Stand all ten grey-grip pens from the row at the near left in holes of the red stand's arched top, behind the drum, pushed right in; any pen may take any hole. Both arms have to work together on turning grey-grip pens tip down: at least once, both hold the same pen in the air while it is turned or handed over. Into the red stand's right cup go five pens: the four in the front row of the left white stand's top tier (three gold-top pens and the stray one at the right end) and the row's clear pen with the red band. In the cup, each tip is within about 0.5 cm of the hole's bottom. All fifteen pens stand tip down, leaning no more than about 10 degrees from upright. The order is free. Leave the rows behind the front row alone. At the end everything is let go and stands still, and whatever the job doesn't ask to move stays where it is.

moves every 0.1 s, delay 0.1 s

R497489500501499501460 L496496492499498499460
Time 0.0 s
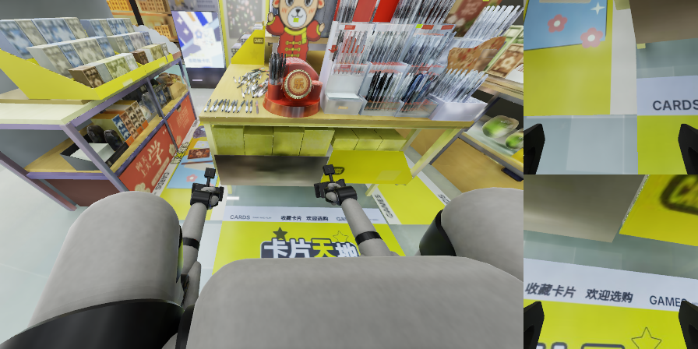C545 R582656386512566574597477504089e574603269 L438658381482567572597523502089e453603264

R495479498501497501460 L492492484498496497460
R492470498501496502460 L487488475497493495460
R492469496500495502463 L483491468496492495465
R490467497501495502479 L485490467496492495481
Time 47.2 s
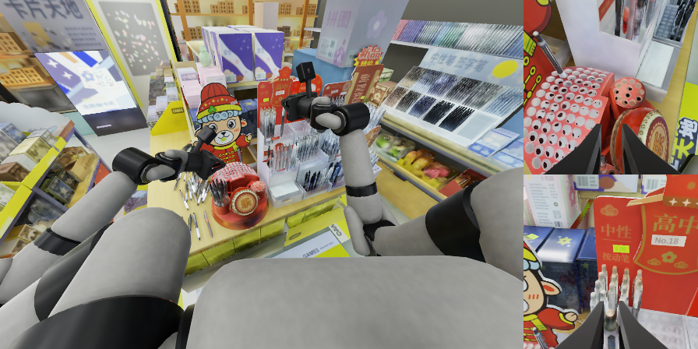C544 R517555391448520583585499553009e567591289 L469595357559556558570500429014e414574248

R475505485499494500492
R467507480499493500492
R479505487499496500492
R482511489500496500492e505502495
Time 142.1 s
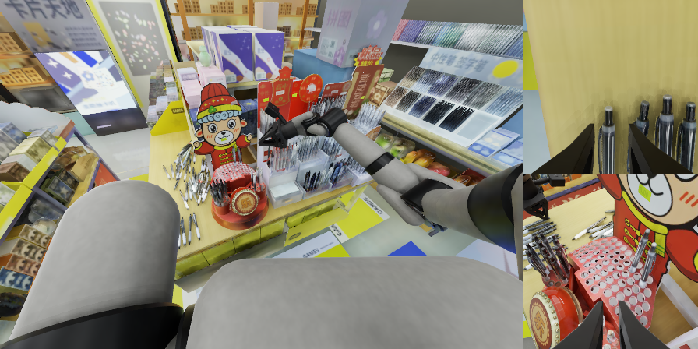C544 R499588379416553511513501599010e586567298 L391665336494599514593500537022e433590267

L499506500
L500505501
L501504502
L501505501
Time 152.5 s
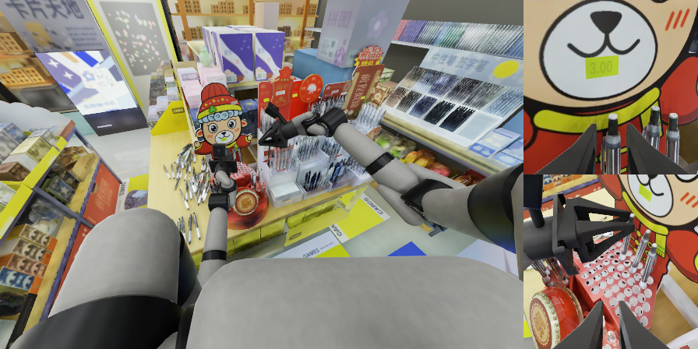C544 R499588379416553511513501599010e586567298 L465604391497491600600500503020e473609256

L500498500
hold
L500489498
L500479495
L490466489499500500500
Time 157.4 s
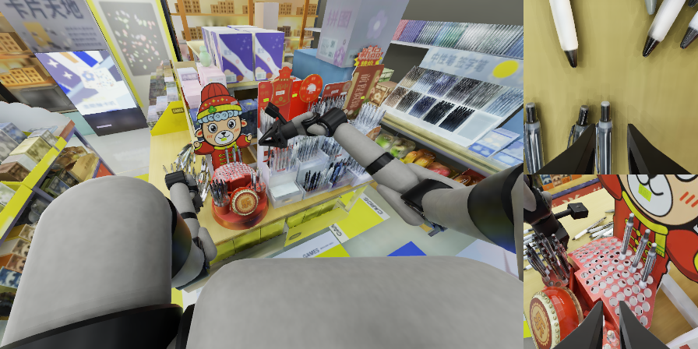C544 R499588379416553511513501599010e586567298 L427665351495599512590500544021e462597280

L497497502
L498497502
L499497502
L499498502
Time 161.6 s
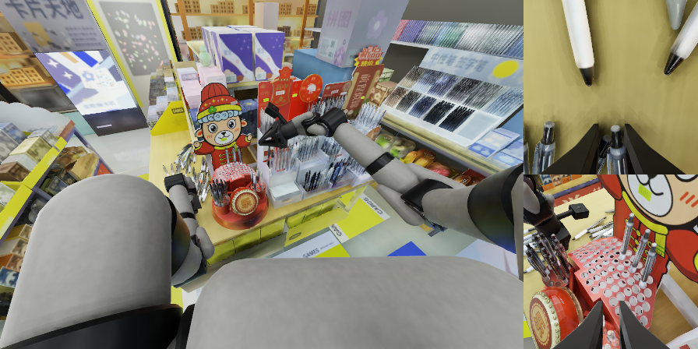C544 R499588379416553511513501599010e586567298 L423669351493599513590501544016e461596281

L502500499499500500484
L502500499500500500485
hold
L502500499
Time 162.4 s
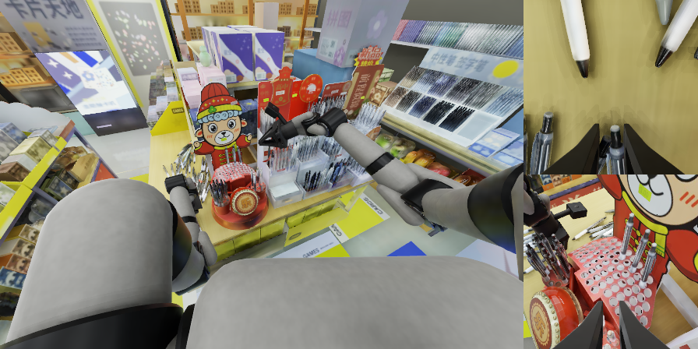C544 R499588379416553511513501599010e586567298 L424665352490598518590501544016e463600277

L501464507517502507490
L500465508517503507490
L499462512519503507490
L500460513519503507490
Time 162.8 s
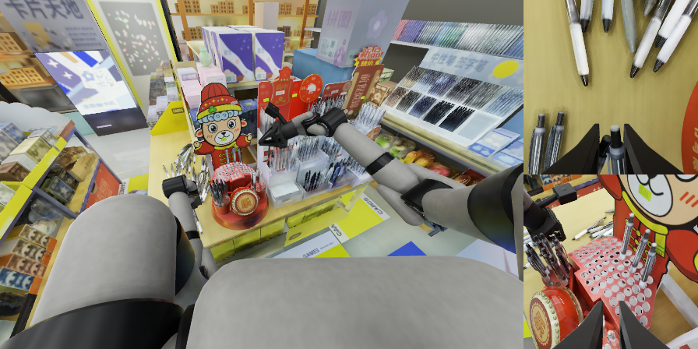C544 R499588379416553511513501599010e586567298 L425652355482590539591500541016e467606266

L500461512519503507490
L502461512519504507490
L502460511519505507490
L503459512519505506490
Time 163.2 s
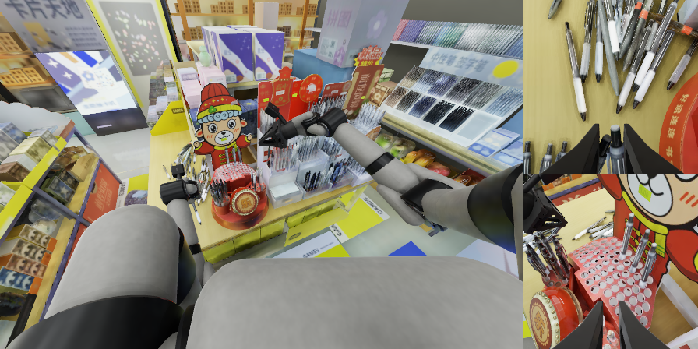C544 R499588379416553511513501599010e586567298 L426637359476575561593499538016e469609257

L504459511519505506490
L506459511519506506490
L508459510519506505490
L508458510519506505490
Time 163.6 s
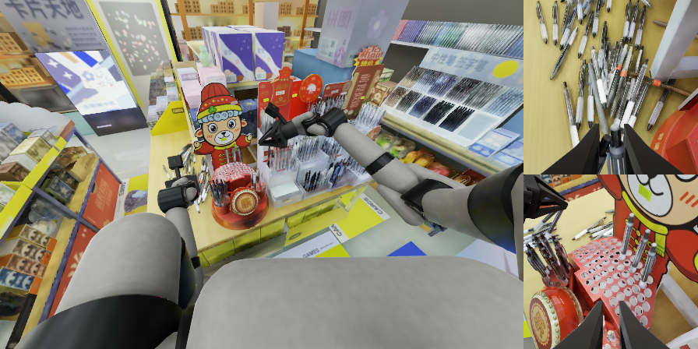C544 R499588379416553511513501599010e586567298 L427622363475555579595499531016e469610250

L510458510519507505490
L511458509519507505490
L512459508519508504490
L513458508519508504490
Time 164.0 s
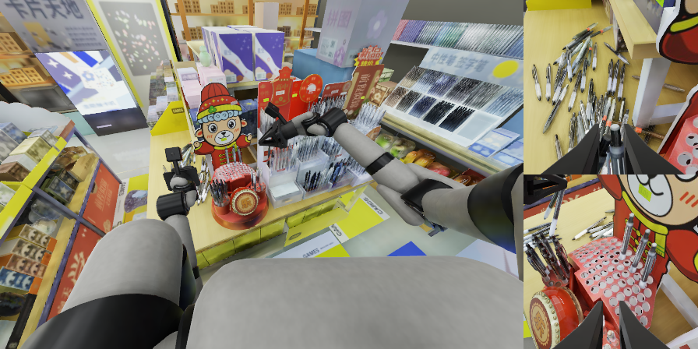C544 R499588379416553511513501599010e586567298 L431607367478532592597498523016e469611245

L513458508519508504490
L514457508520508504490
L524459515518507504490
L532461521516506504490e491497512
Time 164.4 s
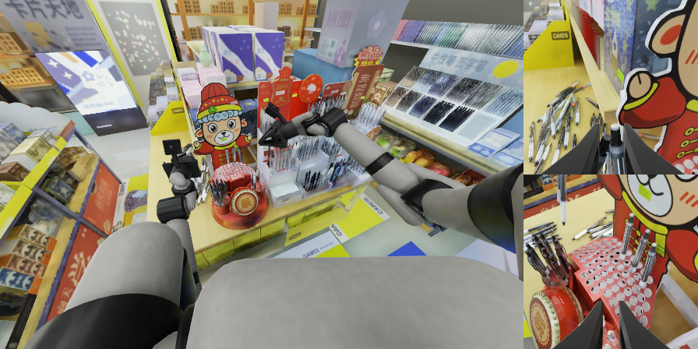C544 R499588379416553511513501599010e586567298 L436592370487507599599498513016e469611244

L532472525510504503490e490496518
L527478524505501503490
L526485522503500502490
L516488514
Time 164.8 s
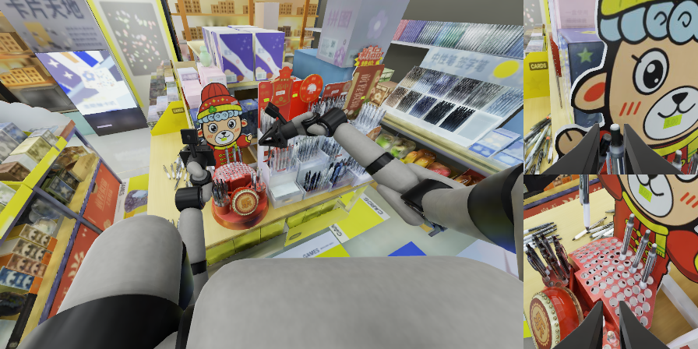C544 R499588379416553511513501599010e586567298 L450585379492496600600499508016e468610249

L510494512
L511497513502498501490
L515498514
L510495511503499501490
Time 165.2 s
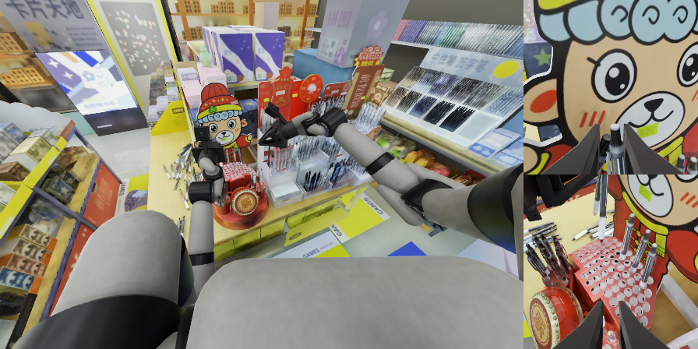C544 R499588379416553511513501599010e586567298 L456586384492497600600499508016e469610253

L505493508503499502490
L502497505
L498498502
L498501501
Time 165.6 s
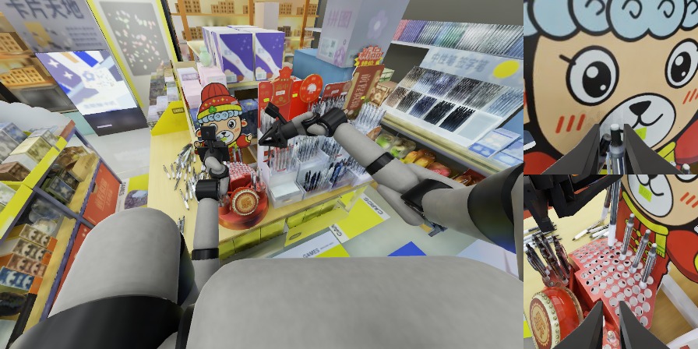C544 R499588379416553511513501599010e586567298 L459587387492496600600500508016e470609256

L498501501e507500500
L498502501e508500500
L499502501
L498501500
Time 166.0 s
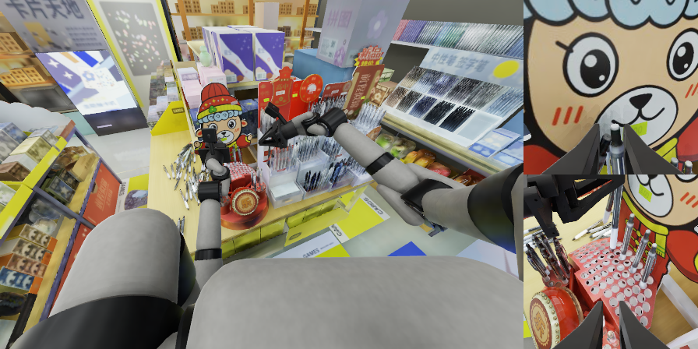C544 R499588379416553511513501599010e586567298 L459589387491495599600500509016e471610256

L498498500
L498495500
L498494500
L498495500
L499495500
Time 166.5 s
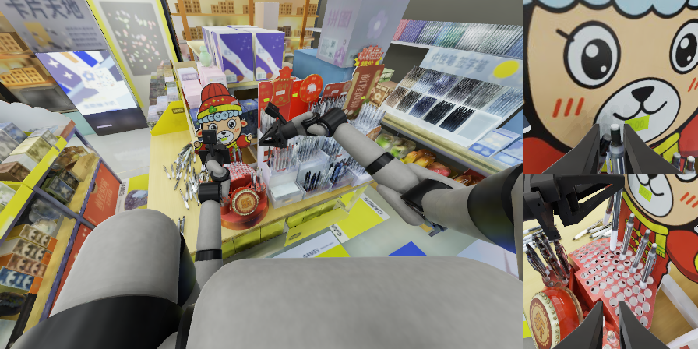C544 R499588379416553511513501599010e586567298 L458591387491495599600500509016e472610255

L499495500
L500497500
L500498500
L500498500
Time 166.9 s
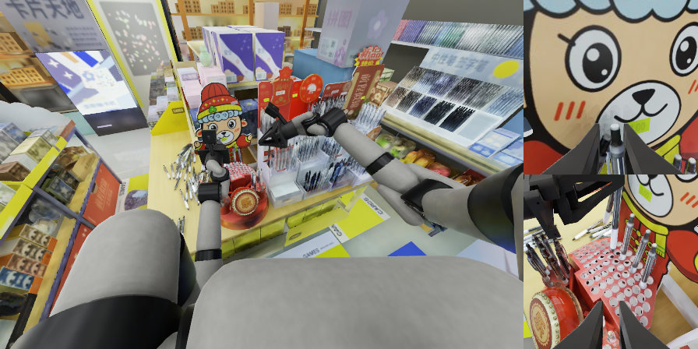C544 R499588379416553511513501599010e586567298 L458590387491494599600500509016e472610255

L500498500
hold
L496489498
L493479495
L483480486
L477488480499501499490
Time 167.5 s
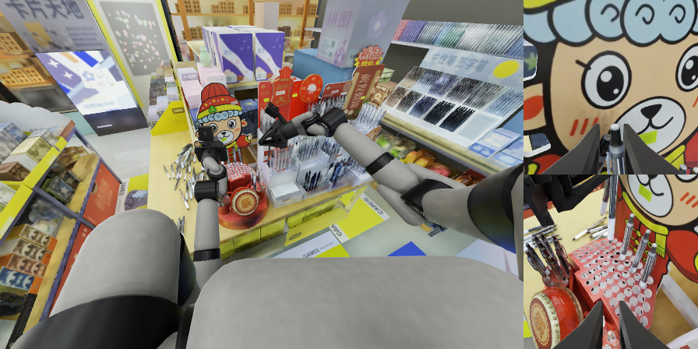C544 R499588379416553511513501599010e586567298 L456585386491493599600501509016e471610255

L474497478
L476508478496501499490
L476511478496501498490
L474515477495500498490
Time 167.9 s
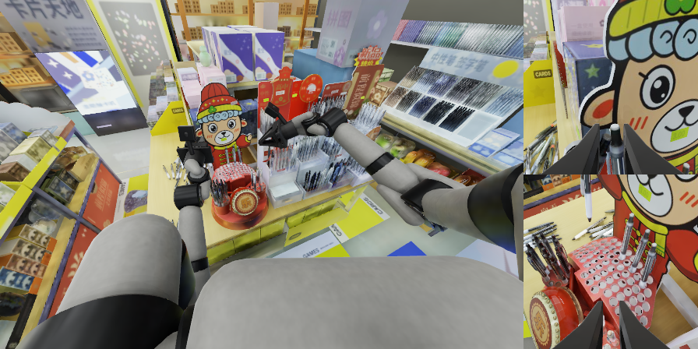C544 R499588379416553511513501599010e586567298 L445583377491494599600501509016e469611249

L485512485496500498490
L488519489492499498490e492499489
L488527490487497497490e491499492
L485526489487496498490
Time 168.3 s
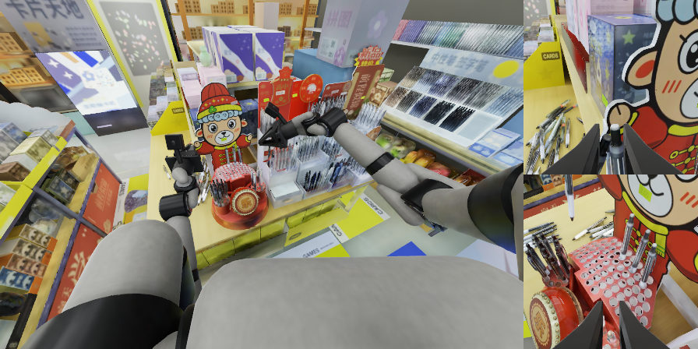C544 R499588379416553511513501599010e586567298 L437589371489504599599499511016e468611244

L489529491486495497490
L490533493484494496490
L493523495488495497490
L493521496488495497490
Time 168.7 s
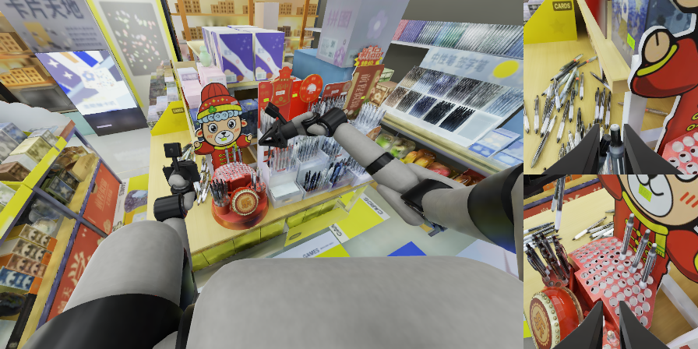C544 R499588379416553511513501599010e586567298 L433601368484524596599498517016e466611243

L490529495485494497490e492497509
L492522496488496498490e492497506
L494523496488496497490
L494529495485495496490
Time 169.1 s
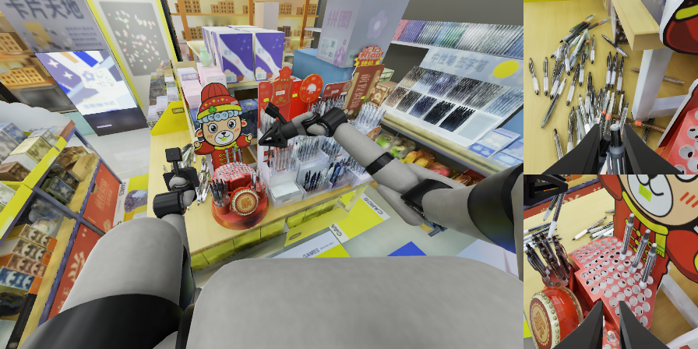C544 R499588379416553511513501599010e586567298 L430611366479540589597498524015e465610246

L495523496488496497490
L497524496488496497490
L497530494484495496490
L497524495488496497490
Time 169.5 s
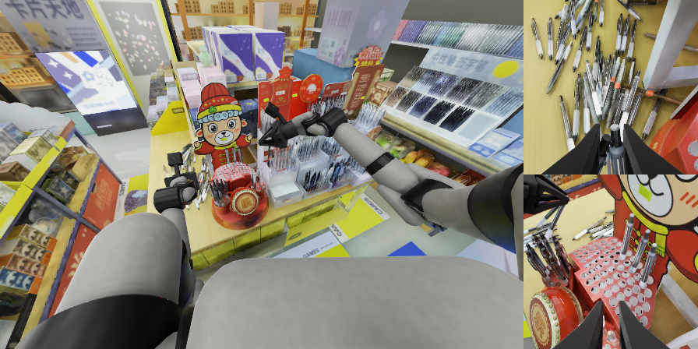C544 R499588379416553511513501599010e586567298 L428622364477557579596499529015e464610250

L499522496488497497490
L500530494485496495490
L500524496488497496490
L502522496488497496490
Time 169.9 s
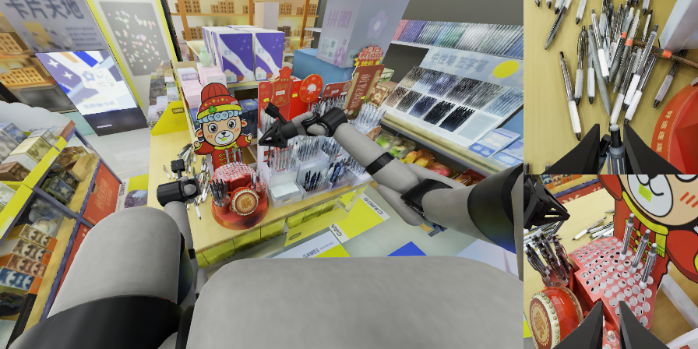C544 R499588379416553511513501599010e586567298 L427634361478572566594499533015e465609256

L502529493484497495490
L502523495488498496490
L502522495488497497490e509494518
L502529493484496496490e510492524
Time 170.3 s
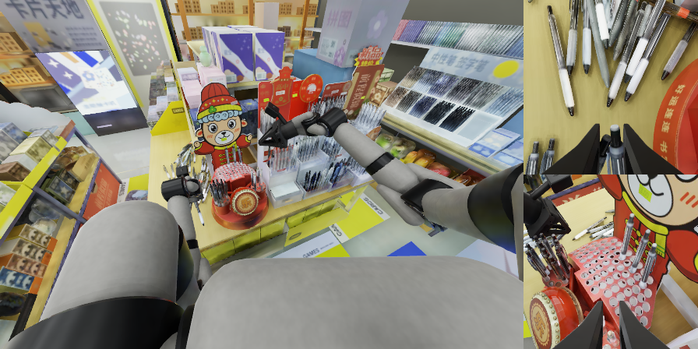C544 R499588379416553511513501599010e586567298 L427644359480583552593500537015e465607262

L507524496488498494490
L506518498490499495490
L502519496489498495490
L504521495488498495490
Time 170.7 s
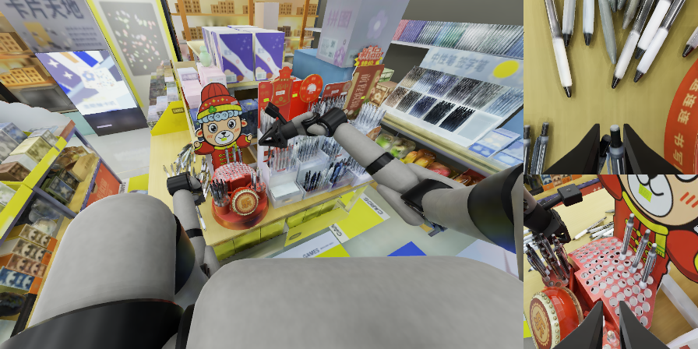C544 R499588379416553511513501599010e586567298 L428654357484592537592500540015e467605269

L503510498493499498490
L502506499494499498490
L501509497493499498490
L501510497493499498490
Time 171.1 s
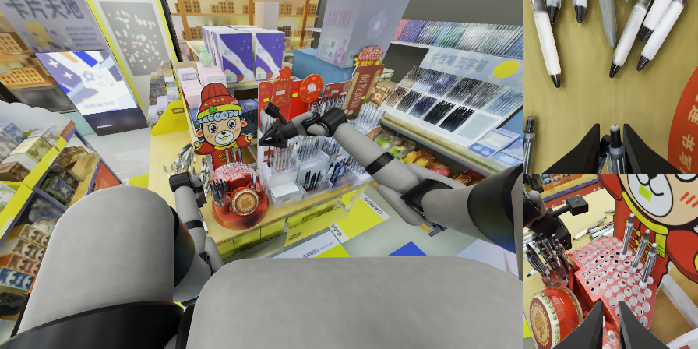C544 R499588379416553511513501599010e586567298 L429660356488596527591500541015e466602274

L501505498495500499490
L500502499495500499490
L500504498495500499490
L499505498494500498490
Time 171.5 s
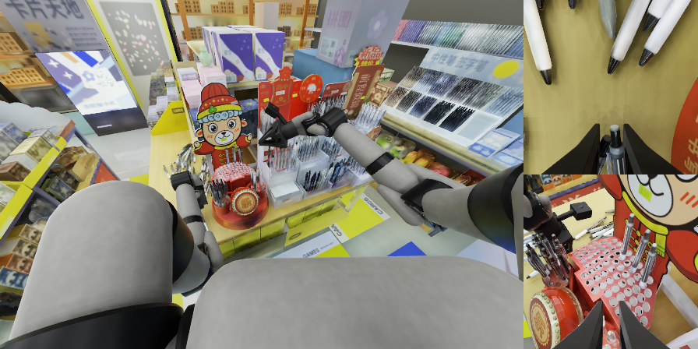C544 R499588379416553511513501599010e586567298 L430663356491597521591500542015e465599278

L500506497494500498490
L500504499494500498490e500489514
L499501499496500499490e502492510
hold
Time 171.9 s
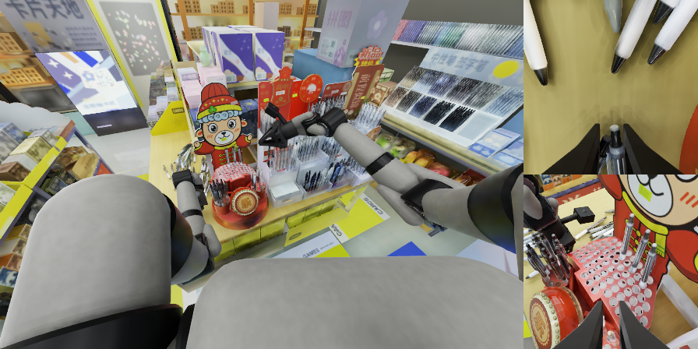C544 R499588379416553511513501599010e586567298 L429666355493599514591501542015e464596282

L505498501
L503498501
L503498500
L502499499
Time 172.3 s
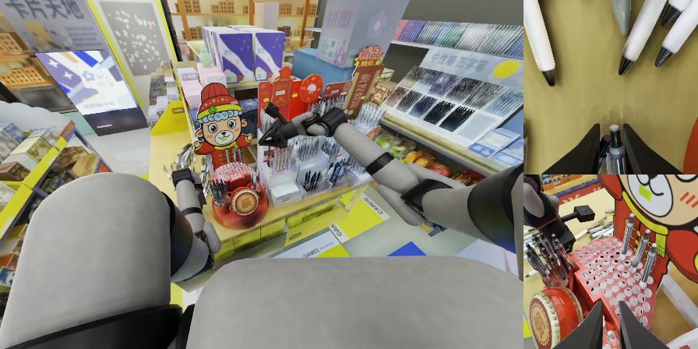C544 R499588379416553511513501599010e586567298 L429666355493599513591501542015e465596283

hold
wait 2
L501501500
L501502500
L500502501
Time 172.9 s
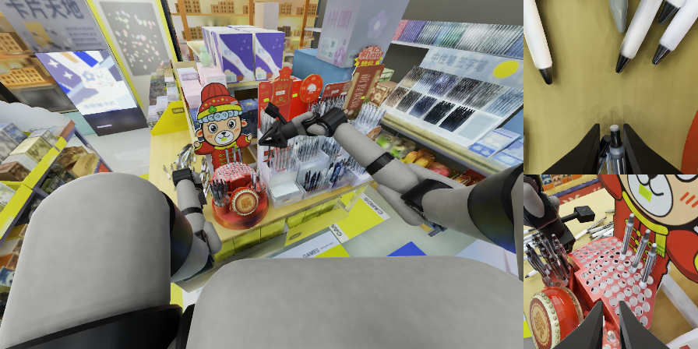C544 R499588379416553511513501599010e586567298 L429666355493599512591501542015e465596283

L500503500
L499502502
L499502502
L499503502
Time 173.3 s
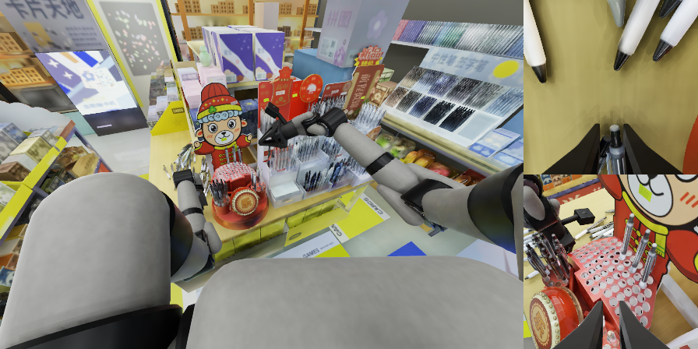C544 R499588379416553511513501599010e586567298 L430667354494599512591501542015e465595283

L499502502
L498501502
L498499502
L498499501
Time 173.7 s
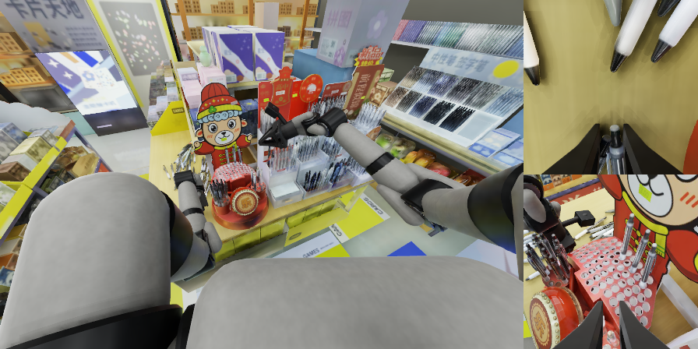C544 R499588379416553511513501599010e586567298 L430668354494599512591500542015e465595283

L498499501
L498499501
L498499502
hold
hold
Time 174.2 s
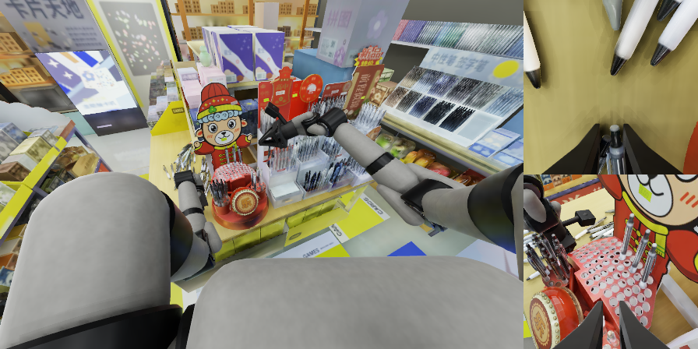C544 R499588379416553511513501599010e586567298 L430668355494599512591501542015e465595283

hold
L500499500501499500514
L500499500500499500510
L500498500500500500509
hold
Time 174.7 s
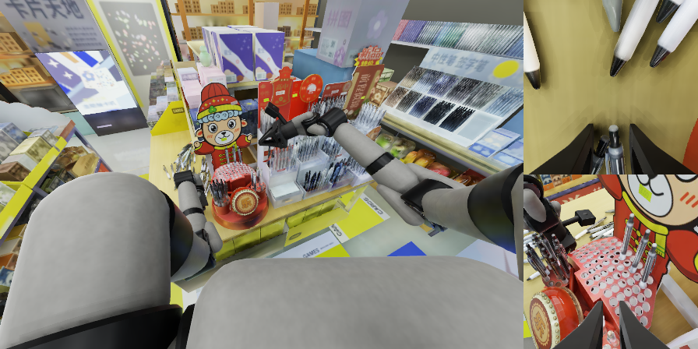C544 R499588379416553511513501599010e586567298 L430668355494599513591500542024e465595283

L499491499
L500484500
L501482495501502500500
L503486488502505500500
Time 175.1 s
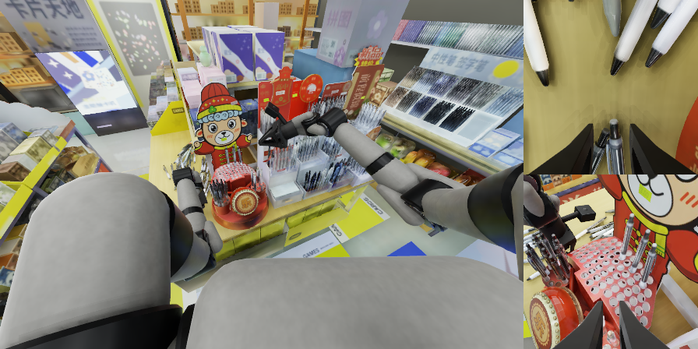C544 R499588379416553511513501599010e586567298 L430664356493599514591500542024e465596282

L503495475503510500500
L502501469503512500500
L501505473501509500500
L501504477500507500500
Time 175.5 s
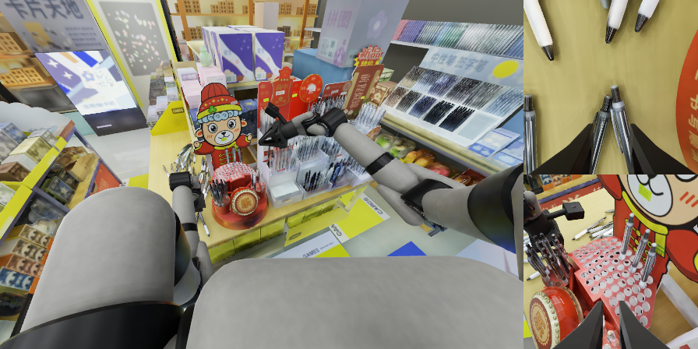C544 R499588379416553511513501599010e586567298 L430661349493598520595500531024e461603270

L504500483502507500500
L503499484502507500500
L503503484501506499500
L504502488501505499500
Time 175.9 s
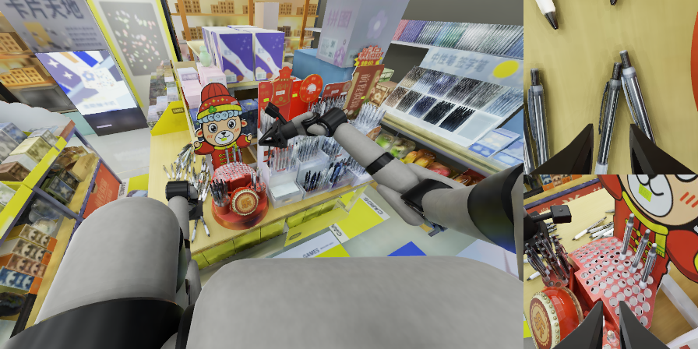C544 R499588379416553511513501599010e586567298 L431661343494597523597501522024e456605260

L503500494501504499500
L504503495501503499500
L504504495501503499500
L505506493501504499500e491499489
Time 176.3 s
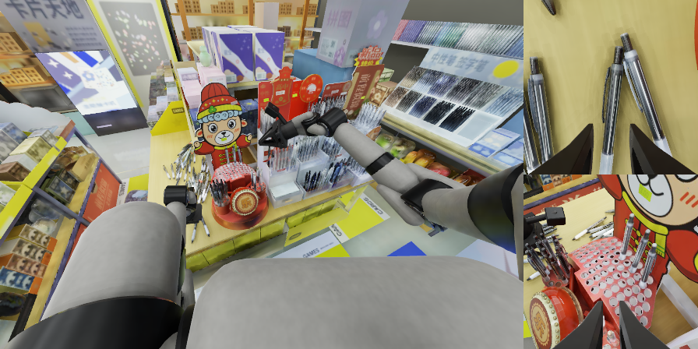C544 R499588379416553511513501599010e586567298 L431661340494597525598502518024e454606256

L504505494501504499500e490498490
L500502496
L501500498
hold
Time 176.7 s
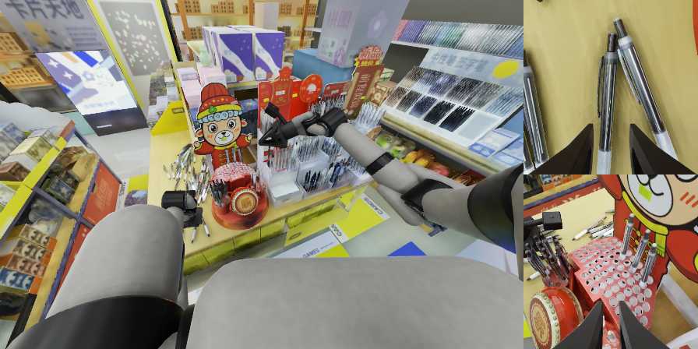C544 R499588379416553511513501599010e586567298 L432663338496597526599500515024e452606253

hold
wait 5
L499502499500502499500
L497505498499505500500
L497505498499505500500
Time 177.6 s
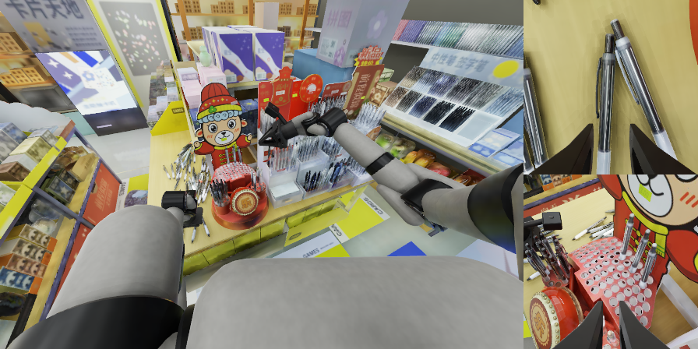C544 R499588379416553511513501599010e586567298 L432663339496596526599501512024e451605252

L499505498499503499500
L499504500
L501506499
L502505500
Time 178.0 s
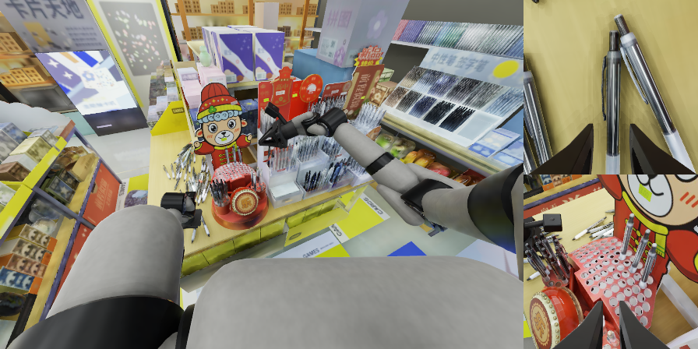C544 R499588379416553511513501599010e586567298 L430665338496597526600502509024e448604251

L502505500
L501506500
L501506500e495497500
L501505500e495497500
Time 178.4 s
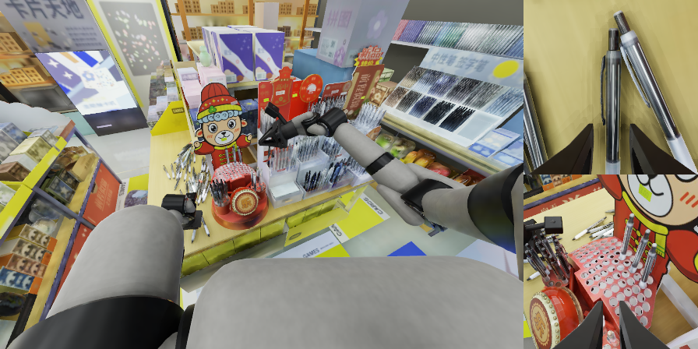C544 R499588379416553511513501599010e586567298 L431667338497597526600501509024e448604251

L499504499
L497504500
L500500500
hold
L499499500
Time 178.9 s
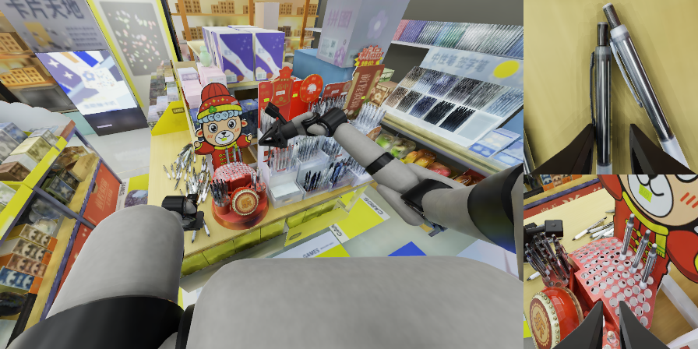C544 R499588379416553511513501599010e586567298 L432668338498597526600499508024e447604251

hold
hold
L499500499500500500488
L499500499500500500488
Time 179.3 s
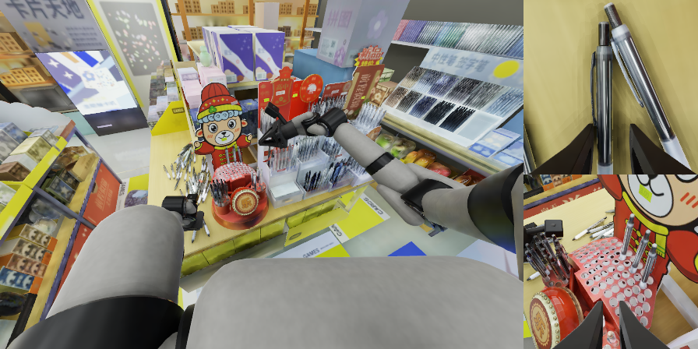C544 R499588379416553511513501599010e586567298 L432668338498597526600500508022e447604251

L499500500500500500492
L501499500
hold
hold
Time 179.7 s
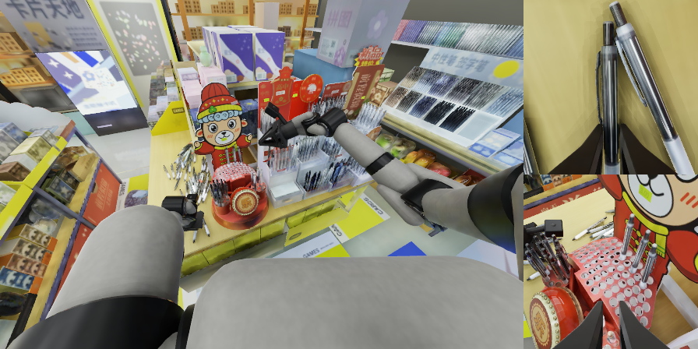C544 R499588379416553511513501599010e586567298 L432668338498597526600500508011e447604251

L499499500500500500488
L500499500500500500488
L500499500500500500491
L500499500500500499491
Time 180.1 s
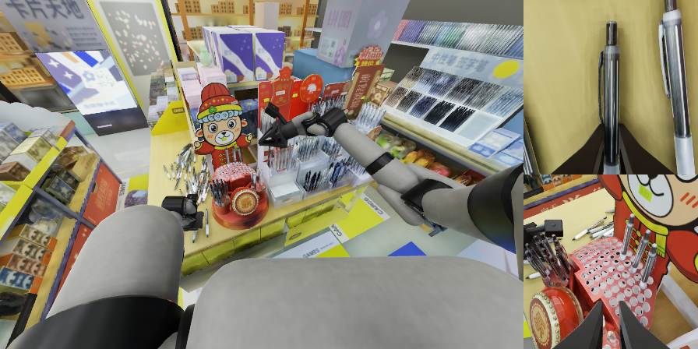C544 R499588379416553511513501599010e586567298 L432668338498597526600500508009e447604251

L500499500500500499491
L499490500500499500491
L496480501
L493481502500491500491
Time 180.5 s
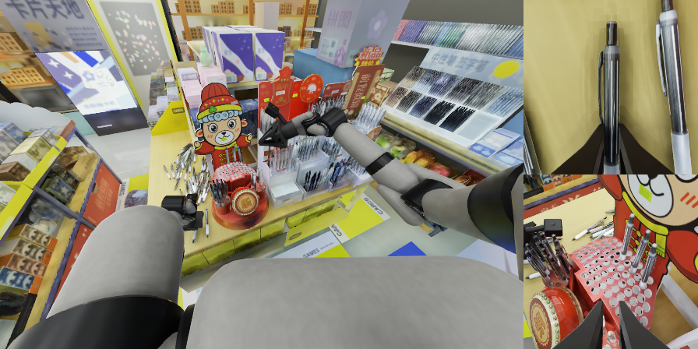C544 R499588379416553511513501599010e586567298 L432667338498597526600500509009e448604251

L493488502500483500491
L497495504500481499491
L500499504500484499491
L497506502500487500491
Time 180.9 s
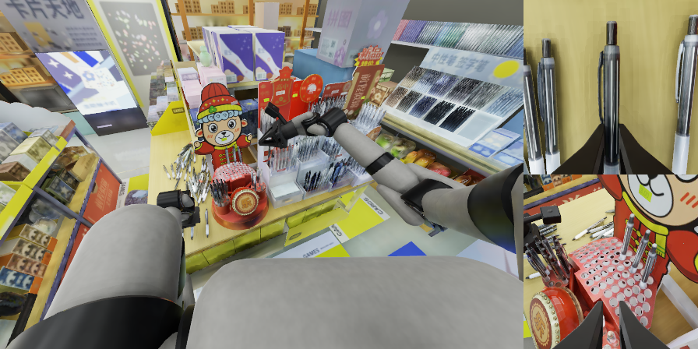C544 R499588379416553511513501599010e586567298 L429663338493597525596500528009e456607255

L498511501499490500491
L500511502500495500491
L499507503
L497504502
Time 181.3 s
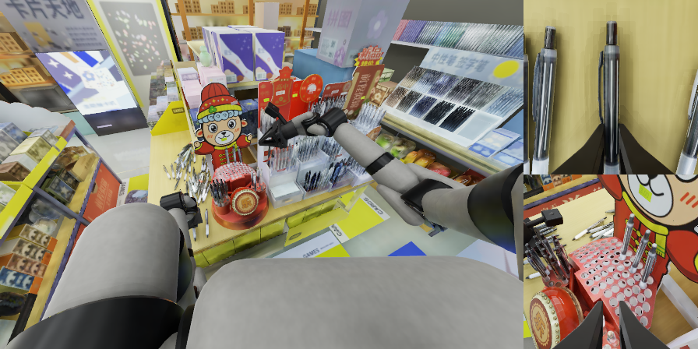C544 R499588379416553511513501599010e586567298 L428667338491597524592500538009e463608258

L498504500
L498501501500499500518
L498500501500499500518
L499499501500500501515
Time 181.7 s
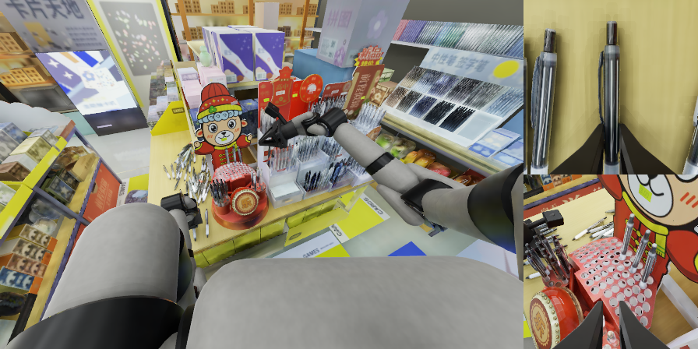C544 R499588379416553511513501599010e586567298 L428668338491597524592500539017e463608258

L498498502
L498498502
L498498501
hold
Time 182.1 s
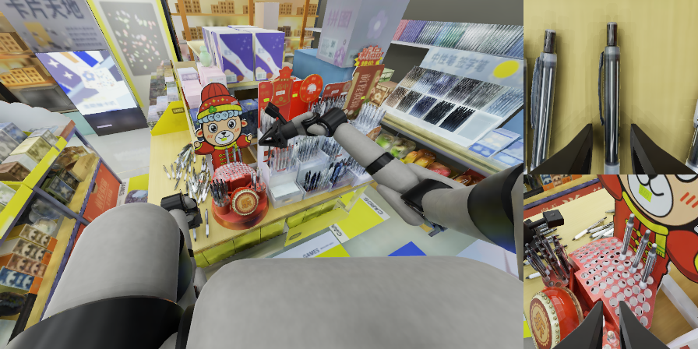C544 R499588379416553511513501599010e586567298 L428668338490597524592500539025e463608258

hold
hold
L498491504
L496483508499500499500
L494482515496500498500
